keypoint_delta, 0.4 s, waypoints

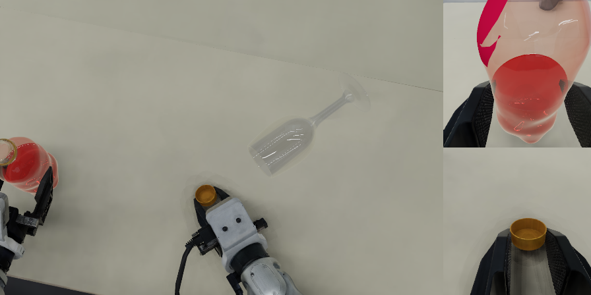R -18 827 152, -49 41 77, 84 0 54, 27. L -255 753 177, 21 21 95, 98 0 -21, 55. Camera 847, 0 96 27, 100 0 0

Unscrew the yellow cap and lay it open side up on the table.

R499508495484500488512500508 L499500500462500508542500492
